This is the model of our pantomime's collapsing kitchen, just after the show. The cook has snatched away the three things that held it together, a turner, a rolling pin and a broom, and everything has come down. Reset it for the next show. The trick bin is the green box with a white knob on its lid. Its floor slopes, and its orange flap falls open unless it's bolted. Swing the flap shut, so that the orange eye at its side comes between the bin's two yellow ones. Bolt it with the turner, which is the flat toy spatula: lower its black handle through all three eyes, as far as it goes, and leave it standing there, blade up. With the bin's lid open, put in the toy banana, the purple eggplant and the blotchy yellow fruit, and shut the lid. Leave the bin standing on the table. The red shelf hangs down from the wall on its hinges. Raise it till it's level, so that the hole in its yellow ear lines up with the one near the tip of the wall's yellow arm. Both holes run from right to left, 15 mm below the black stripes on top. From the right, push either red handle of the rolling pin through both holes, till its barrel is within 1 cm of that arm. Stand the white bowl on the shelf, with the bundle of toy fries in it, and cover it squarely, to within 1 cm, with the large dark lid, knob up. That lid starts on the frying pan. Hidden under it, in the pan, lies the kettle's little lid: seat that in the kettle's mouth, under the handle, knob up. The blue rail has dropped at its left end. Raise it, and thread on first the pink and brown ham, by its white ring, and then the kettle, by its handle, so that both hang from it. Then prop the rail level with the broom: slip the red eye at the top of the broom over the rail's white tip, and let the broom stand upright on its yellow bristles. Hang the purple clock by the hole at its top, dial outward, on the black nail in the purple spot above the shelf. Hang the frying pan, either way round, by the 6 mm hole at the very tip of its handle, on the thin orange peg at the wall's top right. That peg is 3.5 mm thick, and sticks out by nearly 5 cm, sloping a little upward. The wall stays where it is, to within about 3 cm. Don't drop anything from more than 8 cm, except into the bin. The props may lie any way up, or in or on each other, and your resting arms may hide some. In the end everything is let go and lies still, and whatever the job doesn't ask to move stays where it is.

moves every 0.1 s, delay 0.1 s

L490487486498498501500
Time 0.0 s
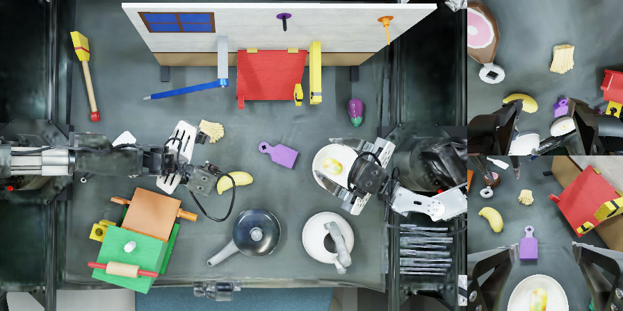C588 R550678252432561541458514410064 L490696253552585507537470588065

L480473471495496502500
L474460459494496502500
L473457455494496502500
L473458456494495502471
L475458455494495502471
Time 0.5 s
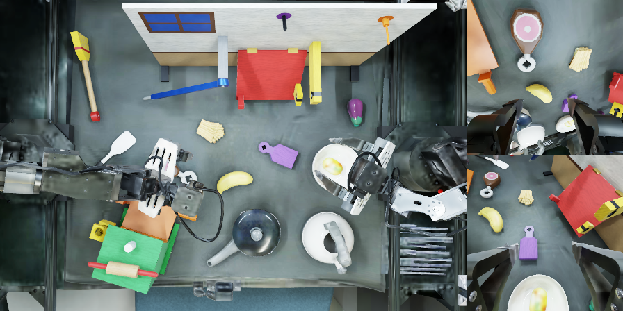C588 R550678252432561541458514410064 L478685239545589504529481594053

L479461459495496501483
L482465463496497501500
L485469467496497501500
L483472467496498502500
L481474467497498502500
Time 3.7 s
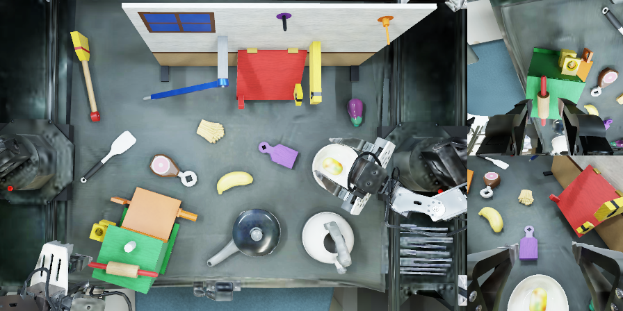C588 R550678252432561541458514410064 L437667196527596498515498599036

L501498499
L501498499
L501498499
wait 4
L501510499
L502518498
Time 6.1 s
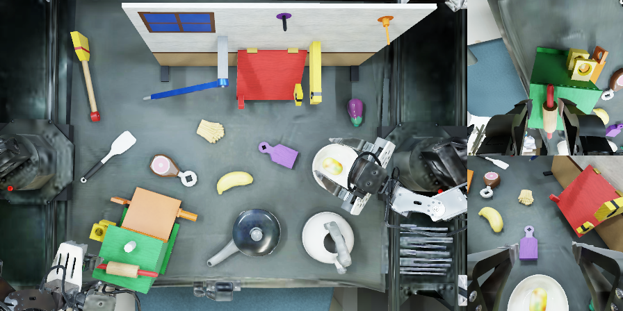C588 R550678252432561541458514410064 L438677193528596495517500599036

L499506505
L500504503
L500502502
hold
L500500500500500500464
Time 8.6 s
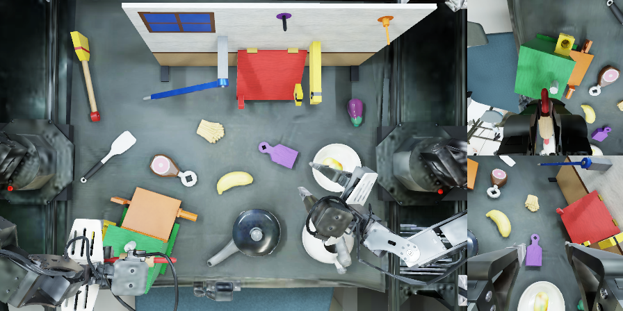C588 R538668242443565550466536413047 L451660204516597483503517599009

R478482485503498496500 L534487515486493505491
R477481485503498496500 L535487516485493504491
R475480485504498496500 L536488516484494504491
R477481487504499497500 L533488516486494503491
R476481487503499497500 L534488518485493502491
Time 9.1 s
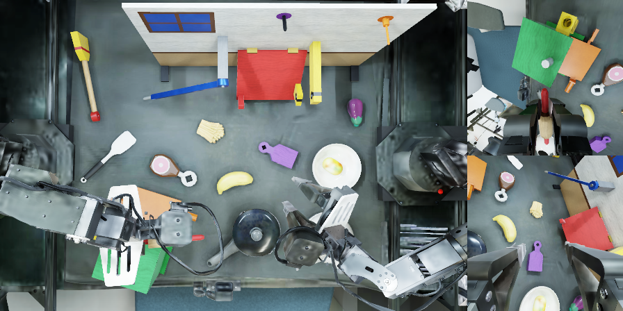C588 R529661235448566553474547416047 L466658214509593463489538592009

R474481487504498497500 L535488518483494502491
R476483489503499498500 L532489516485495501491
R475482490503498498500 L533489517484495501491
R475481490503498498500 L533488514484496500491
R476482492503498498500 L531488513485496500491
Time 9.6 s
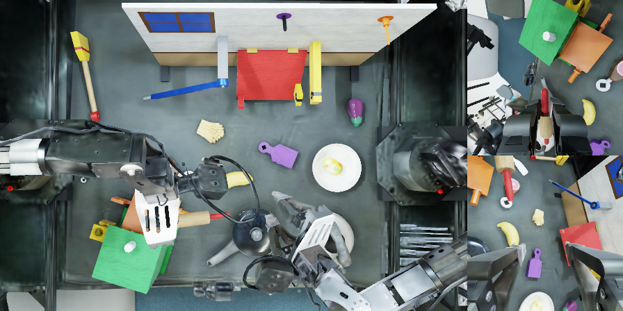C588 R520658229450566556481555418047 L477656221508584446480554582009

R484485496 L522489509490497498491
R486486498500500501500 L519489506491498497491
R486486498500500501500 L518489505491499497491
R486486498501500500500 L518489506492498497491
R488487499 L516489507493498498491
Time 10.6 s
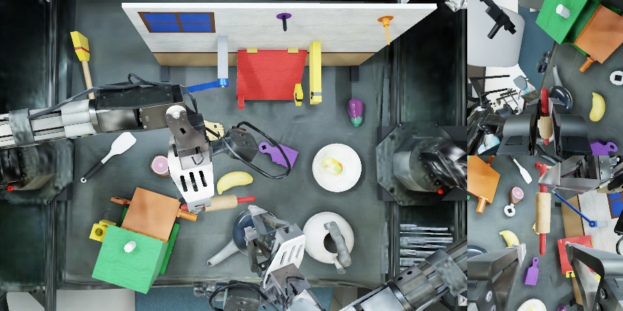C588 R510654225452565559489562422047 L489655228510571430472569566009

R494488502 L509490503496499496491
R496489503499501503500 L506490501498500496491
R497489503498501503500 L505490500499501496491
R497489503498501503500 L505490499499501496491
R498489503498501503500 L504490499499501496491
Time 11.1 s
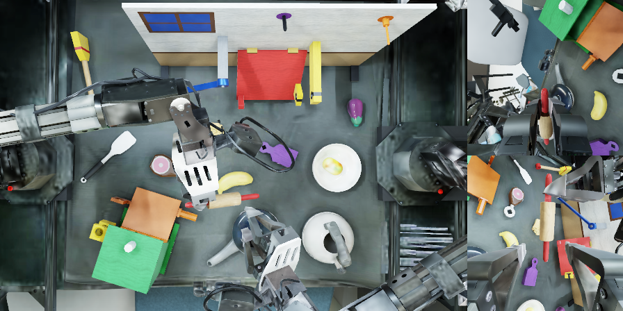C588 R509654224453565559489562422047 L490655229511569429471571565009

R498489504499501503500 L504491499499501496491
R498490503 L503492499499500497491
R499491502 L501495500
R500494502 L501496500
R501495501 L501497500
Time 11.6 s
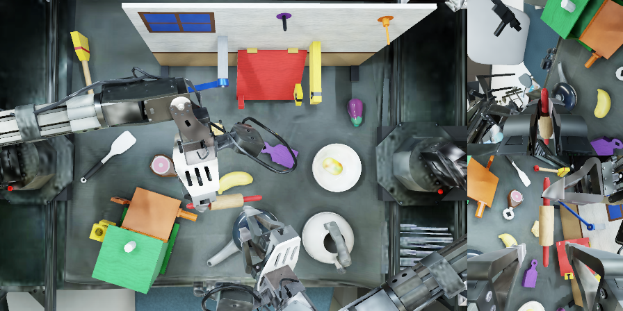C588 R509652225452565559488561422047 L491653228512568428473572564009

R500497501 L500497501
hold
hold
hold
hold
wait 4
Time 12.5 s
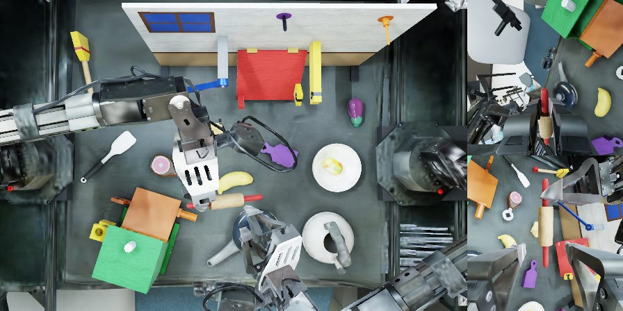C588 R509651225451565559487561422047 L491652229513568428474572564009

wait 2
R496506505
R492512511500499501500
R491516514
R493517514501499500500
R495515511
R497511507
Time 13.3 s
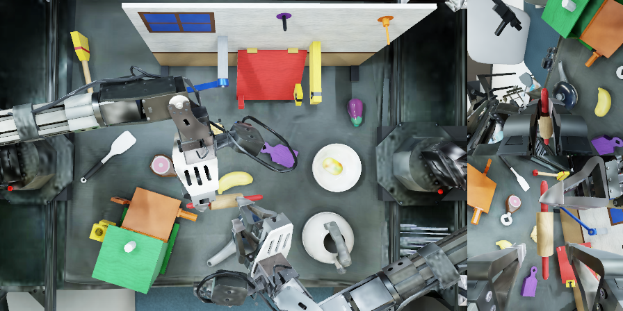C588 R505654229449564558487560421047 L491652229513568428474572564009

R498511506502499499500
R498512505
R498513506
R498513506
R498514507
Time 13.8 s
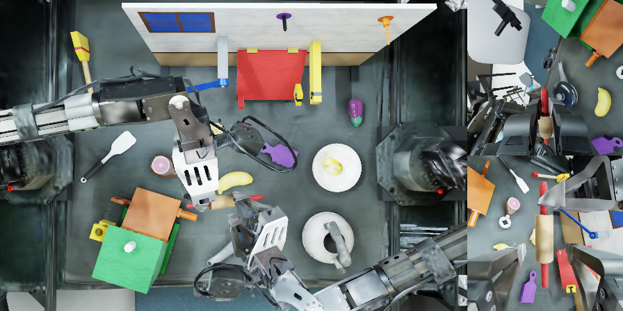C588 R503656231447563557487560421047 L491652229513568428474572564009

R498514506502500499500
R500514504
R501512503
R501511502501500497500
R501511502501500497500
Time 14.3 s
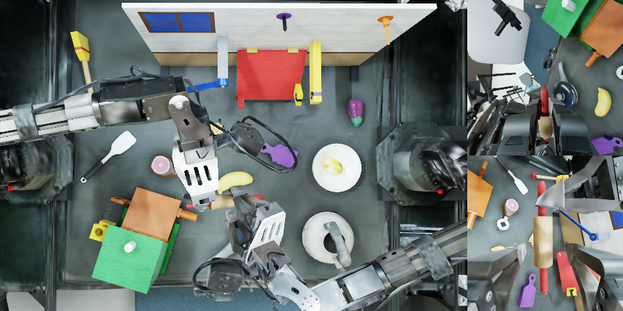C588 R502657232447562557486560422047 L491652229513568428474572564009

R501510502501500497500
R501511501501500497500
R502509501
R501506500
R500503500
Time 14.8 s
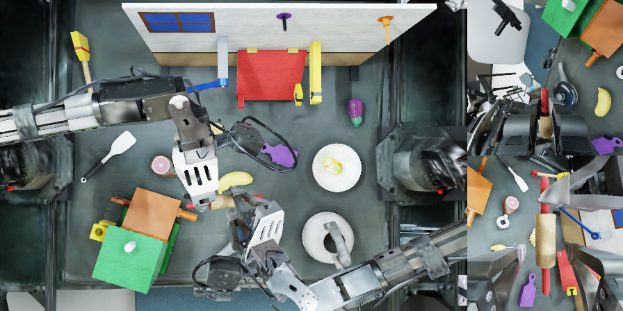C588 R502659233448563558487561422047 L491652229513568428474572564009

hold
hold
hold
R500499500500500500460
R500499500500500500460
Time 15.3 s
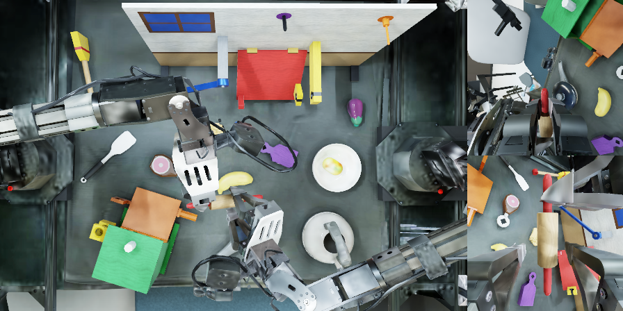C588 R502660233448563558488561422034 L491652229513568428474572564009

R500499500500500500467
R500500500500500500477
R500499500500500500478
R500500499500499500478
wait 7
L500500499500500500520
L500500500500500500520
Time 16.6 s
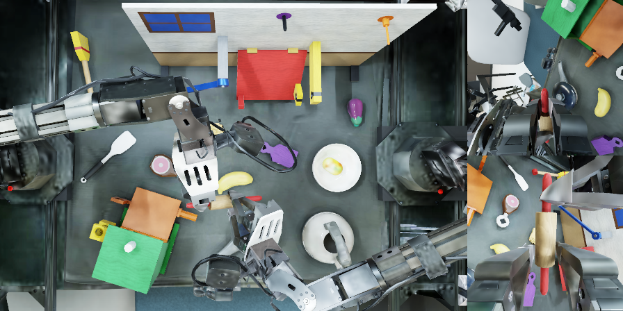C588 R502660233448563558488562422024 L491652229513568428474572564012

L500501500500500500516
R501498501
hold
R501498501
hold
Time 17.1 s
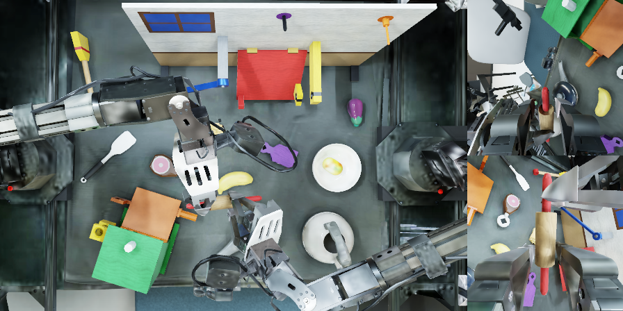C588 R502660233448563558488562422024 L491652229513568428474572564028

L498490511
L496481522
L497476527
L503480530506495500500
L506485530511491501500
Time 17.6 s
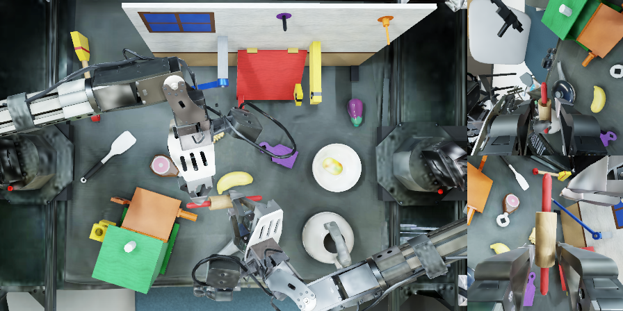C588 R503660233448563558488562422024 L490647236513569429472571564028

R513498506499500498490 L508494523513490501500
R527498513497499496490 L509499517513490501500
R536497517496498495490 L510502512513491500500
R527499514497499496490 L508501507510494500500
R527502514497499496490 L508501503509495499500
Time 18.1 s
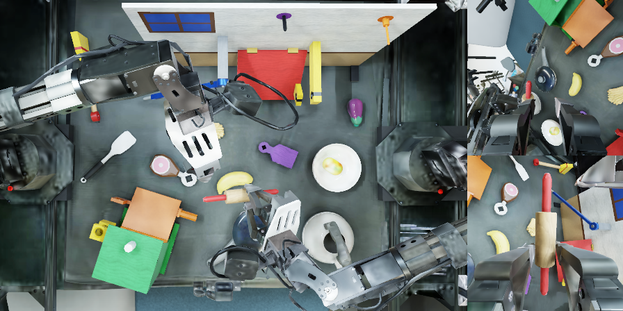C588 R511659237450567555492560420024 L492648244519580443460559570028

R532505515497498495490 L509502504510493499500
R537504517496498494490 L510504505512492500500
R527504514497499496490 L508503503509494500500
R527506513497499495490 L508503503509494500500
R531508514497499494490 L509504505511492499500
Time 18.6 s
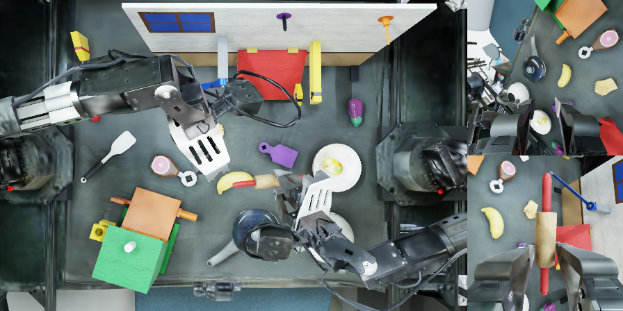C588 R526659243453572551498557418024 L495651247522588458451548573028

R536508517497499494490 L510505507512491499500
R527508513498500495490 L508504504509494499500
R525512515498500495490 L507506504509494500500
R528515519498500493490 L507508505510493501500
R532516522497500493490 L508510505512492501500
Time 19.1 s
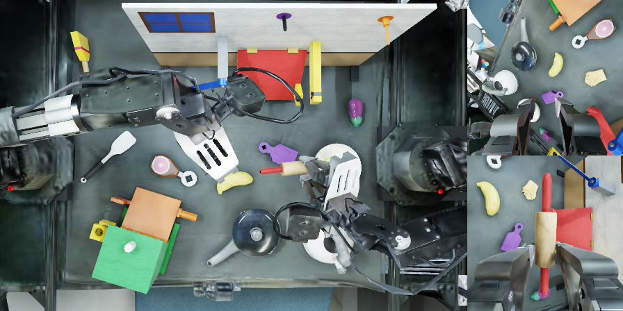C588 R539661250457577547504554416024 L498653250526593473442537573028

R523514516498501494490 L507508504509494500500
R523515516498501494490 L507510504509494500509
R526518518498501493490 L507512506511492501509
R531520523498502493490 L508514506512491501506
R522517517498501494490 L506512504509495501500
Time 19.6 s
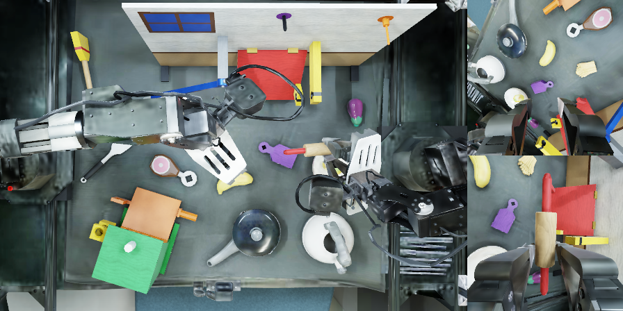C588 R551666259464581545507551414024 L501656253529595491434527570037

R522517516498501494490 L507515505510495502500
R526519517498501494490 L507518507511492502500
R531521520498502493490 L508519508512491502500
R523517515498502494490 L507516505509494501500
R522517515498502495490 L507516506510494501500
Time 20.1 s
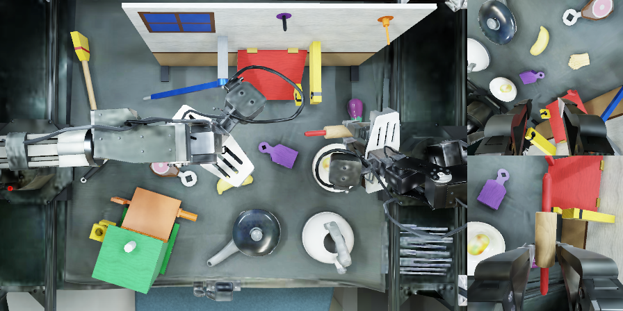C588 R563671267469584544508549413024 L503659255528596506426518565038

R526519518499502494490 L507517508511493501500
R530521522499503494490 L508520508513492502500
R522518516499503495490 L506516505510494502500
R513514522499503498490 L506516506511494501500
R506512530500503500490 L507517508512493500500
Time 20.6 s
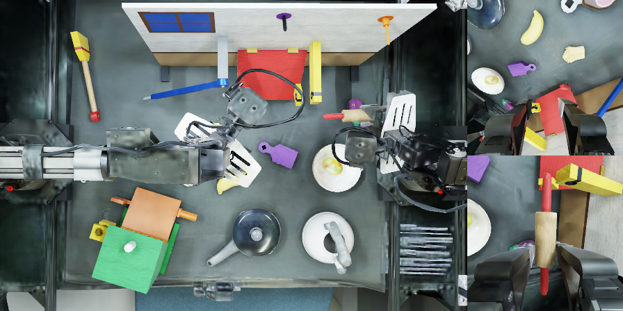C588 R572676275473585545509548413024 L505664259526594522419509558038

R506512539501506501490 L508519509514492500500
R503510525500504500490 L508522510516490500500
R500509510 L509524512519488500500
R498509499 L509526514520488499500
R498508499 L508526514521488499500
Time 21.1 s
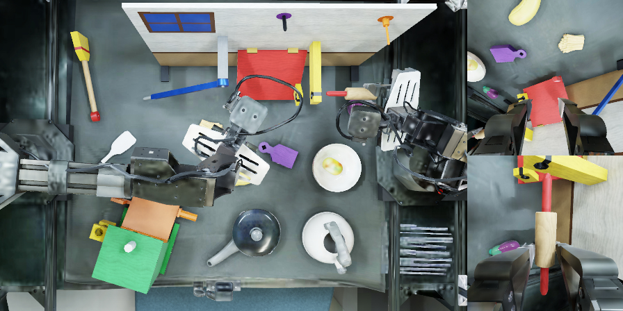C588 R574677286473583548503551414024 L508671263522586546410500543038

R499508499 L507525515521488499500
R499508499 L506525515522488499500
R499506499 L506524514522488498500
R499503499 L507522514522489496500
L507520513522489495500
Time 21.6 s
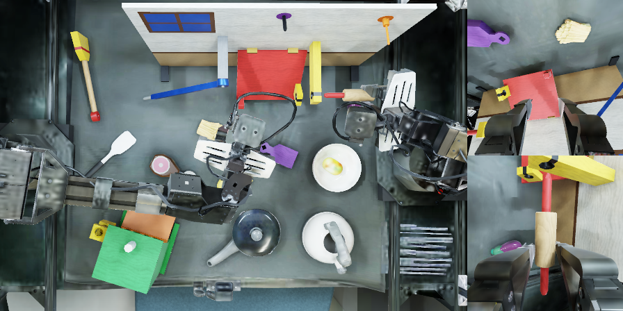C588 R573679285474585547504549413024 L509682270511569572403493522038

L508518513522490494500
L507517512521491495500
L506514510519492495500
L505511508516494495500
L505504504511497496500
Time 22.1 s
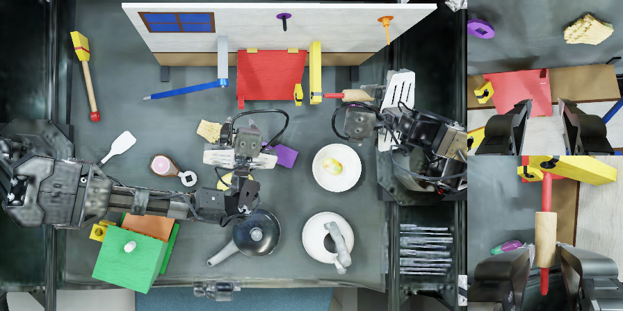C588 R573679285475585547504549413024 L509691275502548588400495505038

L505503503509498497500
L505503502509498497500
L505504502509498497500
L504503501509498496500
L504503501509498496500
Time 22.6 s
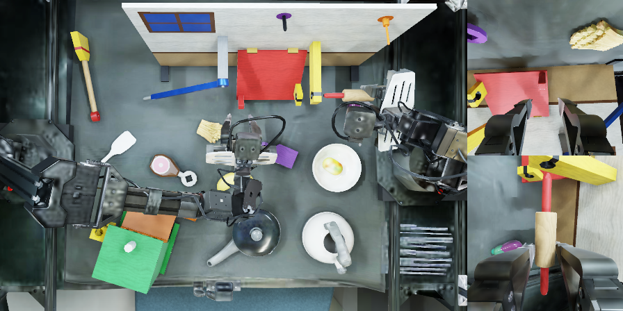C588 R573679285475585547504549413024 L509694277499539592400497500038

L504504501509498497500
L505501501507499497500
L505500499505500498500
L504498498504501498500
L504496498503501498500
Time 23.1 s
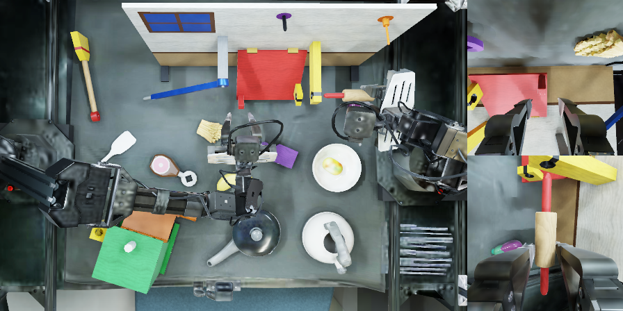C588 R573679285475585547504549413024 L509696278497533594400499497038

L504496498503501498500
L504497498503501499500
L504498497
L502499498
hold
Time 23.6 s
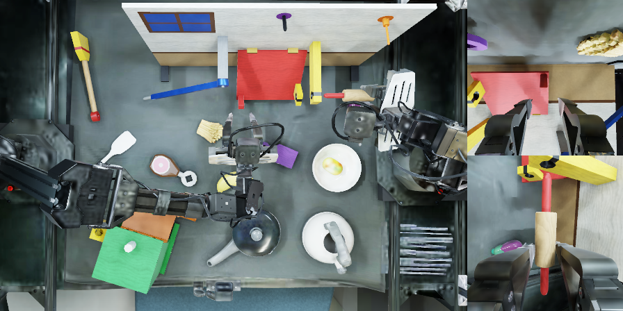C588 R573679285475585547504549413024 L510695278498531595400500497038

hold
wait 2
L500505508
L500510513
L500513515
L498510514
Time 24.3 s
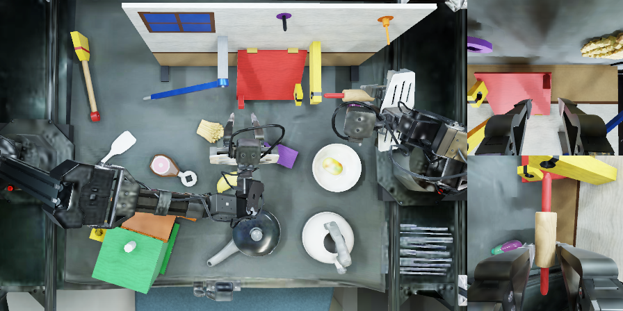C588 R573679285475585547504549413024 L511696278499531595400501499038

L496510515
L496510514
L496510513
L496510513
L495509513
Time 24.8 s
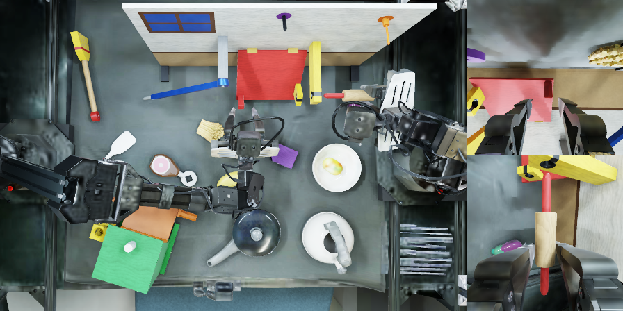C588 R573679285475585547504549413024 L512699282499531595400502499038

L495510512
L495510511
L495508509
L495505508
L495504506
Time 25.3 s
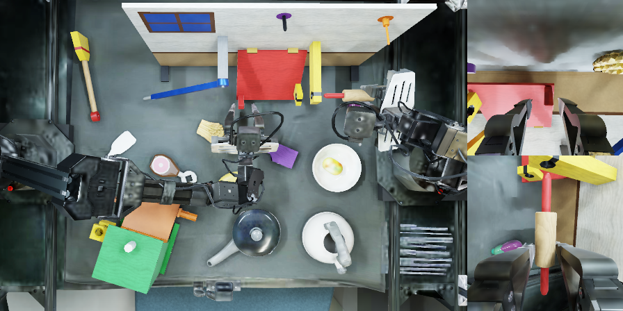C588 R573679285475585547504549413024 L512701284499531595400502499038

L495504505
L495504505
L495504505
L496503505
L498502503
L499501502
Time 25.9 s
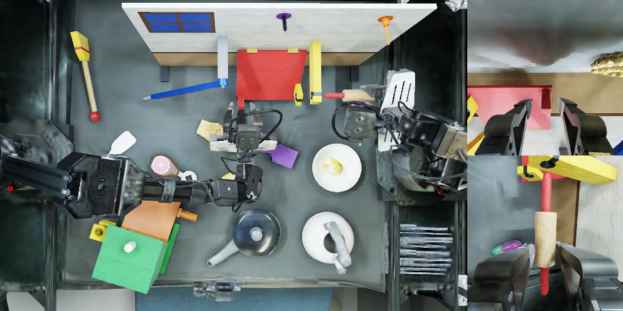C588 R573679285475585547504549413024 L511702286498531595400500498038

hold
hold
L500500499500500499462
L500500499500500499462
L500500499500500500476
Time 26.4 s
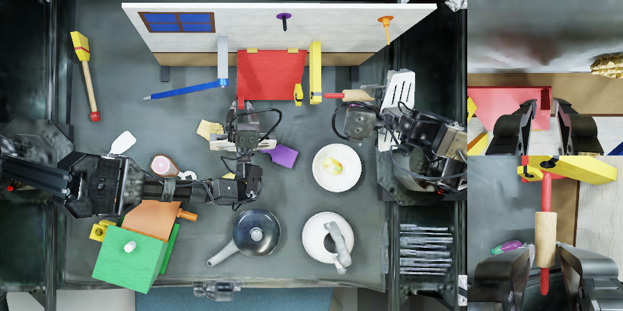C588 R573679285475585547504549413024 L510702286498531595400501498014

L501499499499501500487
L500500499500500500487
L500499499500500500487
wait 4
L500493495492500500490
L500487490485500500490
L500481486480500500490
L500480487478500500490
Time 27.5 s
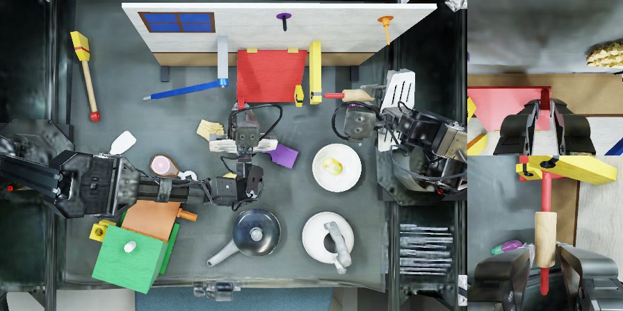C588 R573679285475585547504549413024 L510699284498543590400500498014

L500479489478501499490
L500478489478500499490
L500477491478500499490
L500475492478500499490
L500474493478500499490
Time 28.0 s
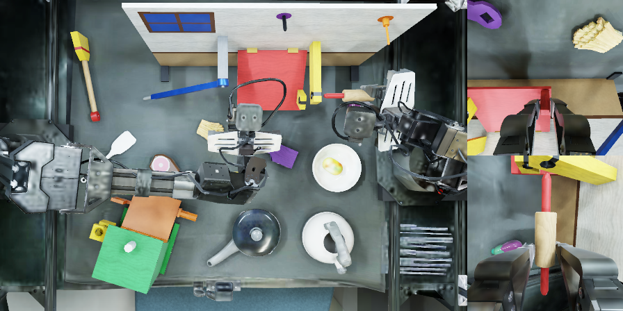C588 R573679285475585547504549413024 L510691279499569572400500499014

L500474496478499499490
L500472497478499499490
L500472499478498499490
L500471501478499499490
L500472503479499499490
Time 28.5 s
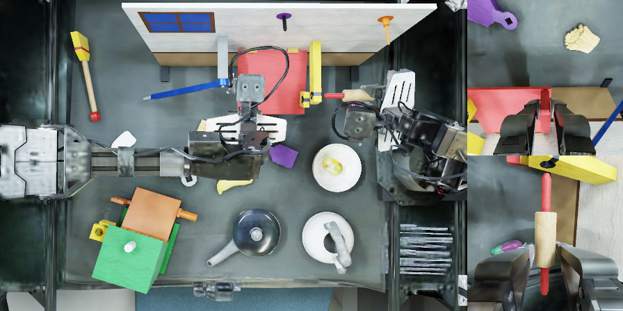C588 R573679285475585547504549413024 L510682278499589546400499499014

L500479503486499499490
L501487503493499499490
L500492503
L500493503
L500494503
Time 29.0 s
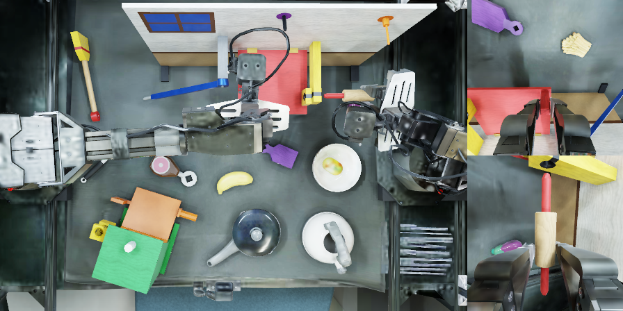C588 R573679285475585547504549413024 L510679278499594535400499499014

L500494503
L500495503
L500495503
L501496502
L500497502
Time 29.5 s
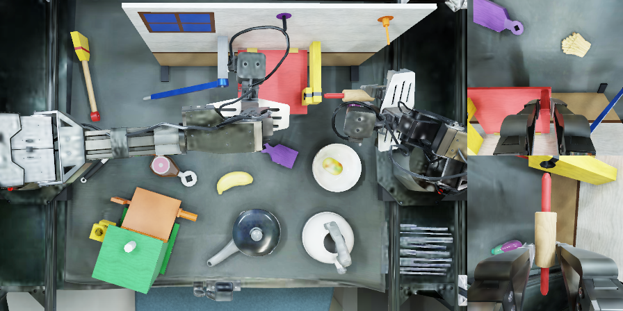C588 R573679285475585547504549413024 L510678278499594534400499498014

L500498502
L500498502
L500498502
L500498501
L500498501
L500499502
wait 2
R498500500501501502490 L500498501499500500490
R495499500501501503490 L500495502498500500490
R491500500 L500496502
R489501500 L500498501
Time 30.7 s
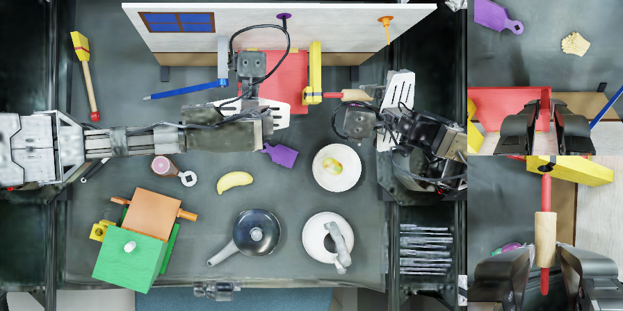C588 R572679285473584547502550413024 L510677278499594533400499499014

R487499500500500501490
R484496500
R482494500500499503490
R481494500500498502490
R486494500
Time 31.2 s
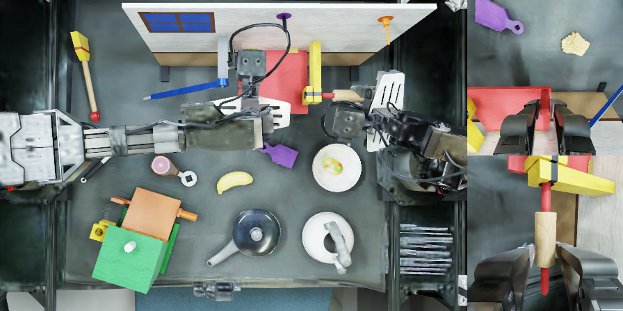C588 R567679285473584547502549413024 L510676278499594533400499499014

R486494499501498502490
R485494499501499503490
R485494498501499503490
R488494498501498503490
R488494498500498502490
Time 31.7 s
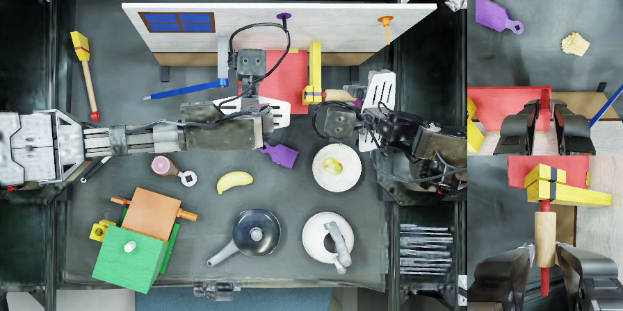C588 R564679285473584547501550413024 L510676278499595533400499499014

R486494498500498503490
R484493498501497503490
R484493497501497503490
R486493497501497503490
R488493497500497503490
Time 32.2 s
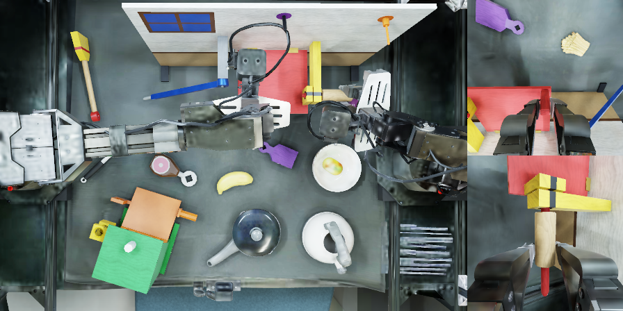C588 R562679285473584547502549413024 L510676278499595533400499499014

R489493497500497503490
R490493498501498503490
R490493497501498503490
R490493497501497503490
R491493497500498503490
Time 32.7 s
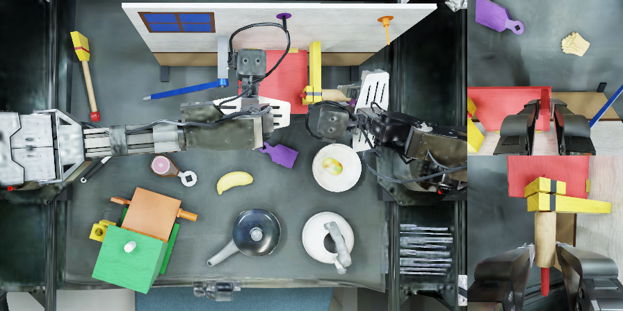C588 R561679285473584547502549413024 L510676278499595533400499499014

R492494497500498503490
R492494498500498503490
R492493498501498503490
R492494498500498503490
R492494498500498503490
R492494498501498503490
R492494498501498503490
R492494498501498503490
R492494498500498503490
R492494497500498503490
R492494498501498503490
R492494498501498503490
R492494498501498503490
R492494497500498503518 L500500501500500500521
R492494497500498503518 L500500500500500500521
R493495498500498503515 L501500499500500500516
R504500502 L503500492
R506502503 L504500486499503499500
